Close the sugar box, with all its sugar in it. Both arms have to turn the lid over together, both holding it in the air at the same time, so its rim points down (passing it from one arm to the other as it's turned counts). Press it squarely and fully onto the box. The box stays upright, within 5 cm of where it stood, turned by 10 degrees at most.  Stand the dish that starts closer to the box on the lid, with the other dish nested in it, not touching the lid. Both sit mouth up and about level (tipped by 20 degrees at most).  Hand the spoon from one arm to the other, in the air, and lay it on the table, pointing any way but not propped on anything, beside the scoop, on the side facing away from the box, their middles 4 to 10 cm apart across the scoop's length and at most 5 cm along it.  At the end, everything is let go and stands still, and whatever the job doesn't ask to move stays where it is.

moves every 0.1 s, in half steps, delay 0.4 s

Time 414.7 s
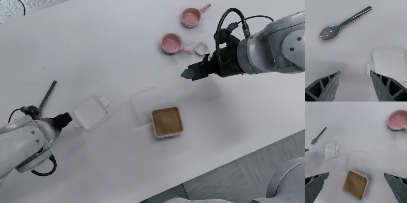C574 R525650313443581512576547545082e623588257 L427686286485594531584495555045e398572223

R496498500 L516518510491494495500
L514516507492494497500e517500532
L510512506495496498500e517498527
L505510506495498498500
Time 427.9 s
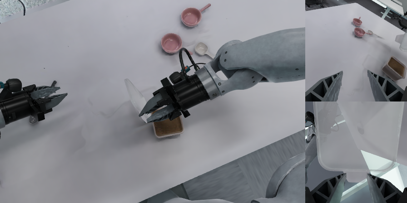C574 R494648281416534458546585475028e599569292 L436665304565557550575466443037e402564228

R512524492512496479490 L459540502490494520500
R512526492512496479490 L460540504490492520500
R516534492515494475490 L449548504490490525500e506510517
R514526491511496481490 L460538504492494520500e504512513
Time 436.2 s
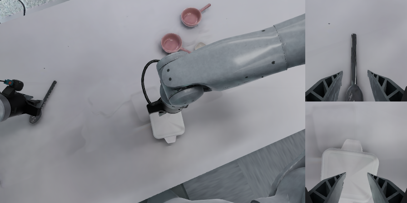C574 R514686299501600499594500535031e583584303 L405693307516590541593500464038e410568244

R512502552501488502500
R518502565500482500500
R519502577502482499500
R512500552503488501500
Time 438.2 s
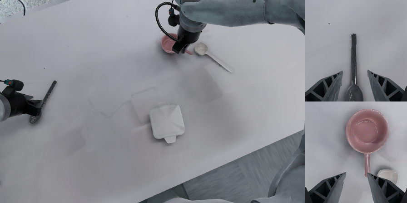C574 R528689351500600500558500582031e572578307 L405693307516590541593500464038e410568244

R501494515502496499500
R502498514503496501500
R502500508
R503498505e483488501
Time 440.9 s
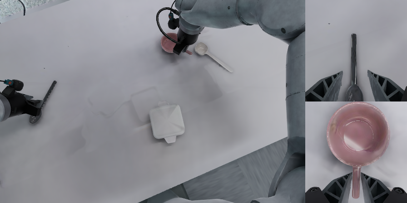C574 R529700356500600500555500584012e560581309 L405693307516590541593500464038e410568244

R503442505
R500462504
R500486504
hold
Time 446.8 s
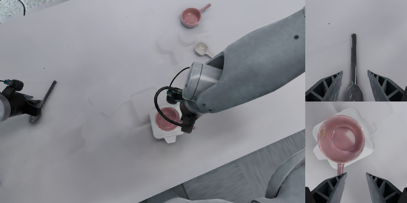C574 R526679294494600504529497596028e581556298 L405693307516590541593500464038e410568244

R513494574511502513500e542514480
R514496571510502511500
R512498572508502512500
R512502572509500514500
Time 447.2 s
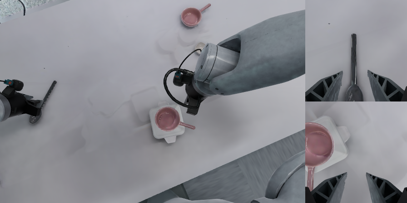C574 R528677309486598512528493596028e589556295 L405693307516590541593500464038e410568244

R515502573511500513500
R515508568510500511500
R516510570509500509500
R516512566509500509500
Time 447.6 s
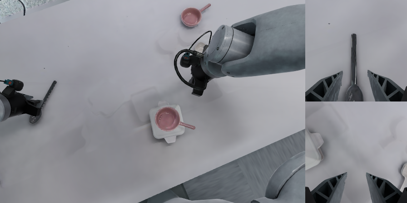C574 R529677324477596518527488596028e594558292 L405693307516590541593500464038e410568244

R514514566510500511500
R514520566508500512500
R516520566507500510500
R516524566509500509500
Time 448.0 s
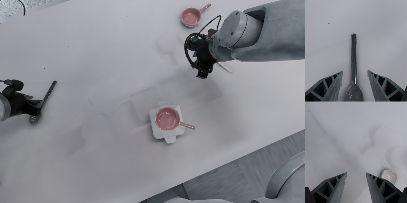C574 R532678339469592525527483595028e595561293 L405693307516590541593500464038e410568244

R514526566509500509500
R515528564509498509500
R515526564509498509500
R514528558506498508500
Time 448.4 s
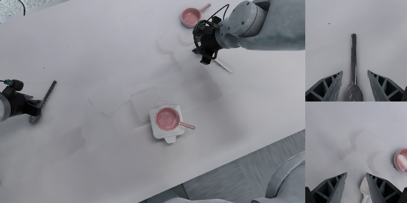C574 R534681353461587531528479594028e593566296 L405693307516590541593500464038e410568244

R513524549505500506500
R510520540504500505500
R506516531504500505500
R505514524504500503500
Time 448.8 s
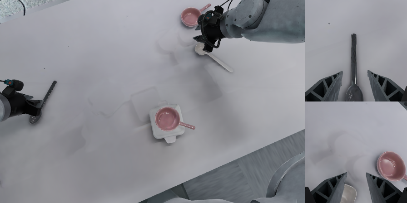C574 R536686366454581536528475593028e589573299 L405693307516590541593500464038e410568244

R504512518502500504500
R501508517
R502506514501500502500
R501504511
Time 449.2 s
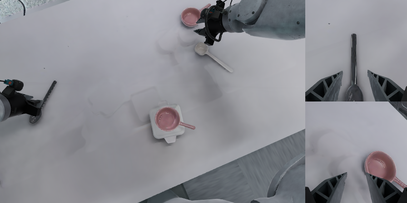C574 R538689374451578538529473592028e586579301 L405693307516590541593500464038e410568244

R502504508501500502500
R500504509502498504500
R501504511
R503506510
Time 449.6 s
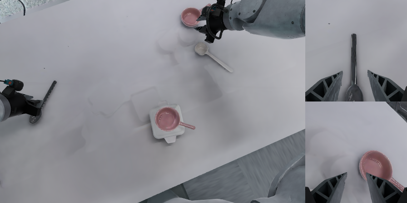C574 R538690377450577539529473592028e585582302 L405693307516590541593500464038e410568244

R498502505
hold
hold
hold
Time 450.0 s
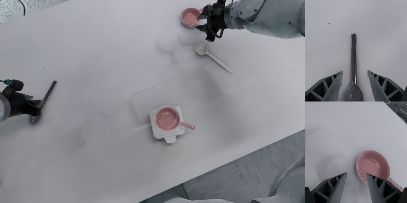C574 R539691379448576539529472592028e584584303 L405693307516590541593500464038e410568244

hold
R486520509502502499500
R474542519
R472544516
R479536508
R487522506
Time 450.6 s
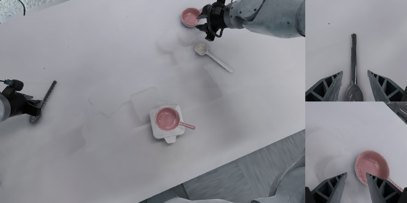C574 R538692380449576540530472591028e582586303 L405693307516590541593500464038e410568244

R491514504
R496506502501500502472
R498504501501500502472
R503502501500502500487
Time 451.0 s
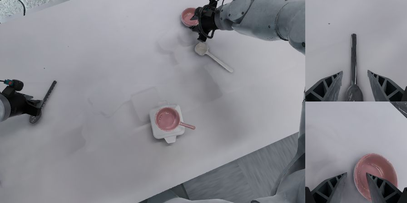C574 R533699383449576540529471591028e576592305 L405693307516590541593500464038e410568244

hold
hold
hold
R502484499
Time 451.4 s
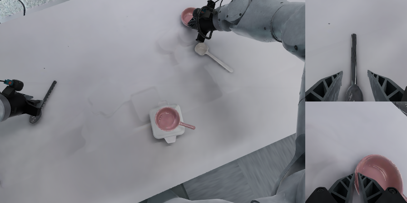C574 R533700383448575541530471591003e575594305 L405693307516590541593500464038e410568244

R502468499
R503448505
R502438508
R502458508
R501482506
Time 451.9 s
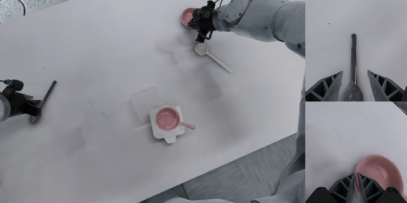C574 R533697382449576540530472591002e576591305 L405693307516590541593500464038e410568244

hold
hold
R504498503
R504498503
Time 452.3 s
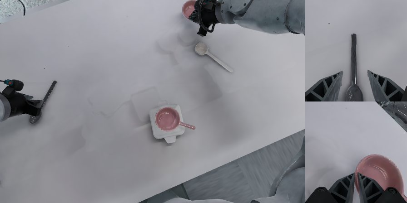C574 R532690383448575541530472591002e579585304 L405693307516590541593500464038e410568244

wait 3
R499496485500494500498
R496494469498490501498
R491490449498486501498
R487488435498482501498
R486486434498480501498
R486484434498480501498
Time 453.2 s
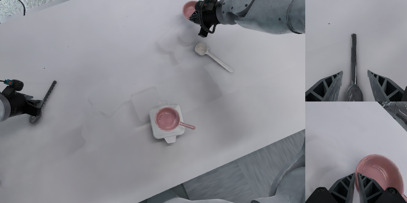C574 R533689380447576538527472592002e581583304 L405693307516590541593500464038e410568244

R487484431498482501498
R487484431498480501498
R489486454499486503498
R489486454499488503498
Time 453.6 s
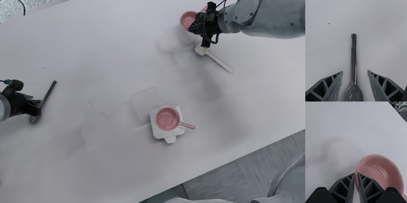C574 R530687366443577529512473595002e585578302 L405693307516590541593500464038e410568244

R489488439498482501498
R486486429498480501498
R489488454498488501498
R488488452498488501498e522494485
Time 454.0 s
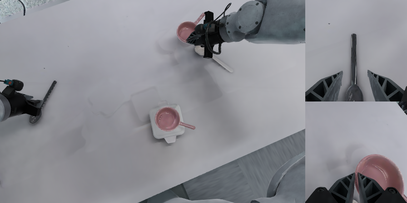C574 R528685354440577522501473596002e589573299 L405693307516590541593500464038e410568244

R488488437498482501498e524492482
R483484428497480504498
R490488452498486501498
R490488452498486501498
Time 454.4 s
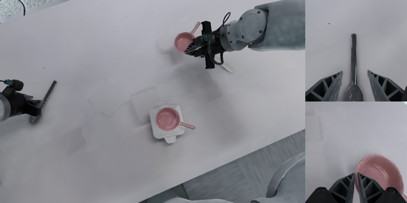C574 R527683343438577514489474596002e593570297 L405693307516590541593500464038e410568244

R488488437498482501498
R485486427496480502498
R490490452498486501498
R490490452498486501498
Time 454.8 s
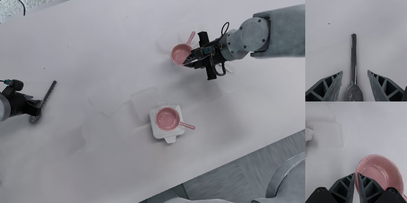C574 R524681331437577506478474594002e596568294 L405693307516590541593500464038e410568244

R488488437497482499498
R487486426497480499498
R489488450498486501498e513496489
R489488450498486501498e511498490
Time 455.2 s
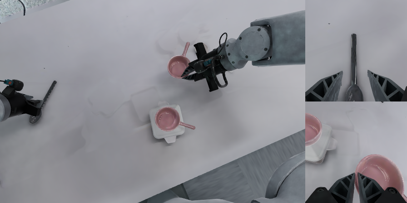C574 R522679319436577497467475591002e598566292 L405693307516590541593500464038e410568244

R488488437498482501498
R487486426498478501498
R492490451498486501498
R489492450497486499498
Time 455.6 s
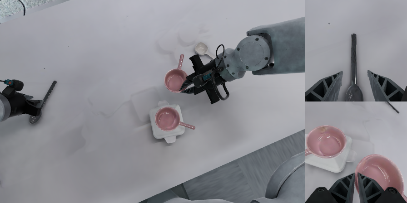C574 R520677307437577489456476586002e600565290 L405693307516590541593500464038e410568244

R491492440497482499498
R490492438497482499498
R494494454497486499498
R494504465500490500498
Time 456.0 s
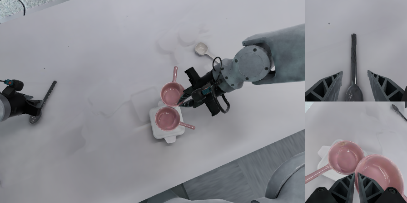C574 R518675296439577481446477581002e600563289 L405693307516590541593500464038e410568244

R495514471500492500498
R496516473497492499498
R497512479497494499498
R499512489
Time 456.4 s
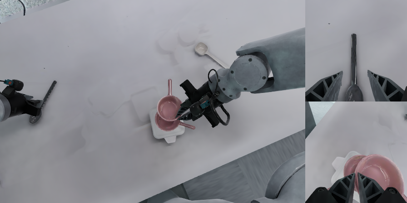C574 R517674286441577475438477575002e599563290 L405693307516590541593500464038e410568244

R500512496
R501512497
R499512498
R499512498
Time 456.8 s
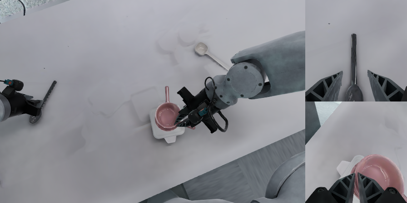C574 R516677283442577472436478573002e597564292 L405693307516590541593500464038e410568244

R500512496
R500510496
R499506498500498500516
R499502498500498500516
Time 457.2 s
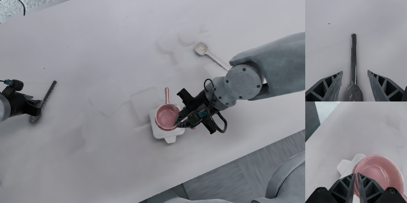C574 R516679283442577472436478573002e596565293 L405693307516590541593500464038e410568244

R499500498500500500511
hold
hold
hold
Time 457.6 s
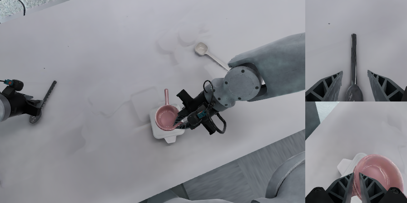C574 R516681283442577472435478573016e595566294 L405693307516590541593500464038e410568244

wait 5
R505494502 L498528501
R512486506 L498554501
R516460510 L501552497
R519438513 L500538500
R510426515 L499520503
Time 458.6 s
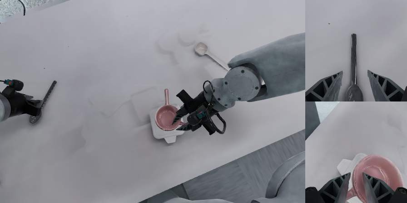C574 R517680282443577472435479573017e597565293 L405695308516590541593500464038e410570245

R502428514 L502512499
R499446512 L501506502
R497474508 L501502502500498500463
R499492503 L502500504500498500463
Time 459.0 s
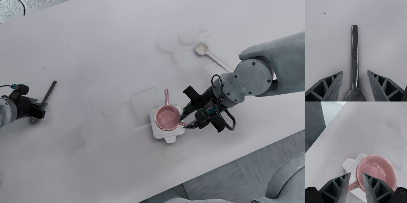C574 R521671283443577471435480573017e601560287 L405703307516590541593500464038e411576246

L501500502500500500478
L501500502502500499492
L500500500502500499491
L500500500500500500491
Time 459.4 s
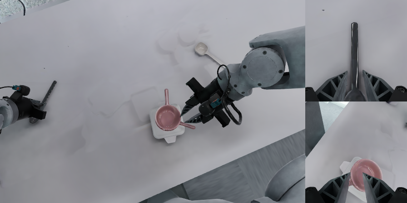C574 R520664284442577472436478573017e603555283 L405704307515590541594500465010e411577246

hold
hold
hold
hold
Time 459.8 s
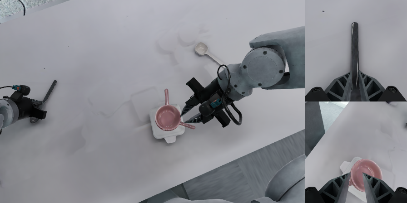C574 R521664284442577472435478573017e603555282 L405704308516590541593500465010e411577246

L500482500
L500468500
L496472500
L496478497
L498480496e505478502
L499480498e506478504
L502484499
L502486499
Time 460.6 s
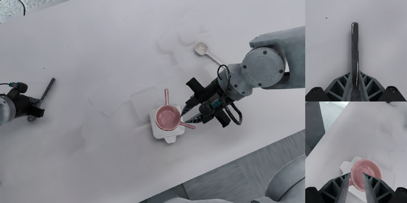C574 R520664284442577472435478573017e603555282 L405699308516590541593500464010e411573246

L500488500
L499488498
L499488498
L499490498
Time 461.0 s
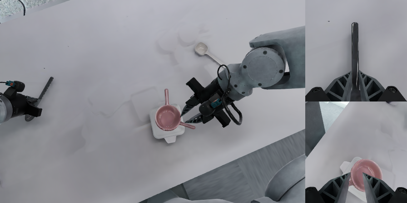C574 R520664284442577472435478573017e603555282 L405695308516590541593500464010e411570246

L499494498
L498498496
hold
hold
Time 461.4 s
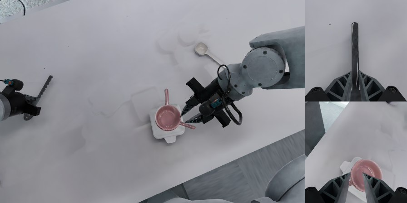C574 R520664284442577472435478573017e603555282 L405693308516590541593500464010e411568245

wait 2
R493496512499502498517 L512492501500504500492
R485490525496504497517 L525486506500508500492
R475486545498506496509 L544476512500512500492
R468484558497506495500 L555468514500516500492
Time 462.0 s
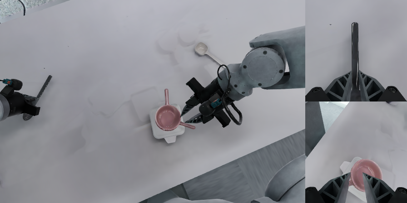C574 R520664284442577472435478573017e602554283 L405693308516590541593500464010e411567245

R468484558496506495500 L557466517500518500492
R468484559497506493500 L557466517500518500492
R467484560497508493500 L561466517501518502492
R465482561497508495500 L563464516501520502492
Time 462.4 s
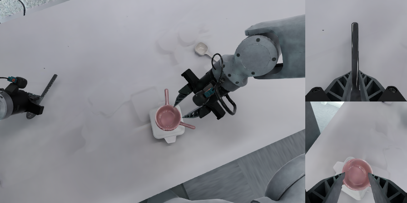C574 R515660292443577472438482577034e599554286 L412688309519590540590500457010e413563246

R479492539498504496500 L541476511502514499492
R477490540497504495500 L539476512502512499492e506486499
R469484550495508494500 L553470513500516500492
R462482565497508495500 L562462519502518499492
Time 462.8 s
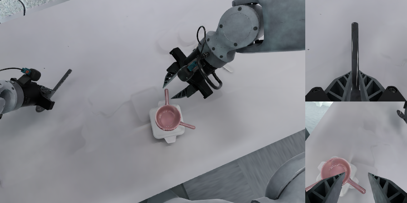C574 R508656304444578472443488581034e591552291 L424682312523590537584500446010e417558247

R478490542 L542476513500514500492
R477490540498504496500 L541476511500514500492
R469484550495508494500 L551470513501516502492
R461482563497508493500 L563464516501518502492
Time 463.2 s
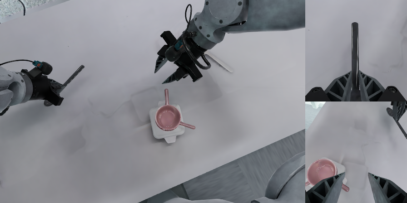C574 R503653312445579472446491584034e585551294 L432677314527590535579500439010e420554248

R475490541498504496500e474512515 L543476511500514500492e509490500
R479492535498504496500e480514514 L543474511502514499492e506492499
R475488541496506497500 L553468514502516499492
R468486549496506497500 L564462518500520500492
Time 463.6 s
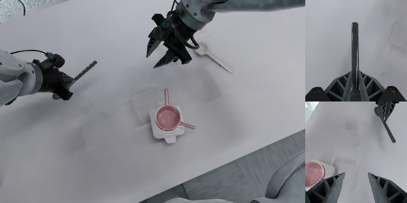C574 R497649323447580473450497587034e577552298 L443671316531590531571500430010e424550249

R482494528 L539478512501512502492
R494502510 L536476514503512501492
L548472513500516500492
L552468517503516501492
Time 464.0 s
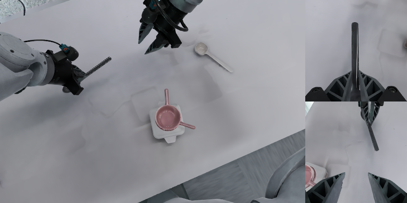C574 R492647330447580472453499588034e572553300 L452666318534590528564499423010e427548250

L540476514503512501492
L531482510500510500492
L527484509501508502492
L522486509501508502492
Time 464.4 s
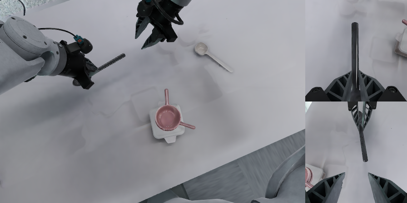C574 R491646332448581472453500589034e569554302 L462660320537590524555500417010e432545252

L519488507500506500492e500502500
L512490507502504499492e496502500
L513492505
L512494506500504500492
